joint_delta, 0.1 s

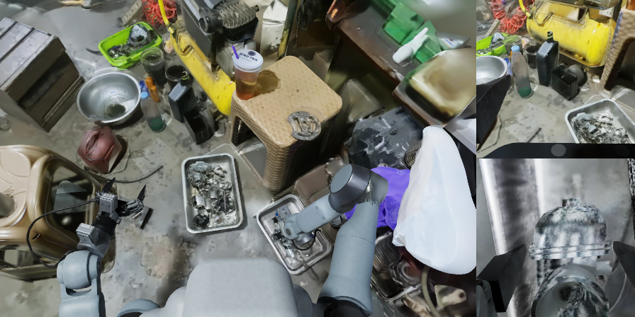R joints -158 -70 48 94 130 3 17, 346 -201 53, 13 7 -99, 45 -89 0, 76. L joints 100 -63 -73 -135 -39 35 24, 421 331 521, 93 -25 -27, -26 -97 0, 101. Camera 35 6 1474, 43 -2 -90, -3 -100 1

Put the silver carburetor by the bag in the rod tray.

R527505492523491490495501
